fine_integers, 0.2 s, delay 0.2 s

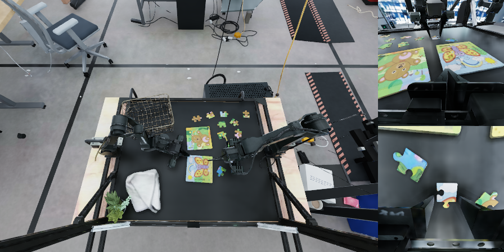R -46 -231 14, 0 9 -100, 100 -3 -1, 51. L -24 26 14, -24 -90 -36, -96 26 -1, 0. Camera -247 14 910, 42 0 -91, 0 -100 0
-4590,-23072,1446,-22056,-21426,-892,5092,-2404,2641,1350,12334,-16276,8559,0

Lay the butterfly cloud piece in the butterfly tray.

-4616,-23122,1263,-22082,-21397,-894,3528,-2455,2726,1075,12421,-16362,8482,0
